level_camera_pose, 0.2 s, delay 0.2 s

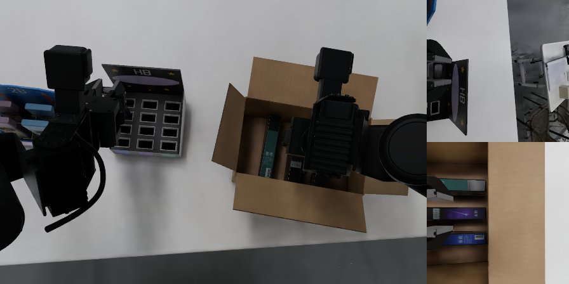R 159 699 168, 4 98 19, 98 0 -18, 35. L -164 624 234, 5 70 71, 100 1 -8, 22. Camera 803, 0 97 24, 100 0 0
R540675292504598519598500482035 L459656308505570571600501492022

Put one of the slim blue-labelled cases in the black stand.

R540677292504598519599499483034 L459656312505570571600501492010
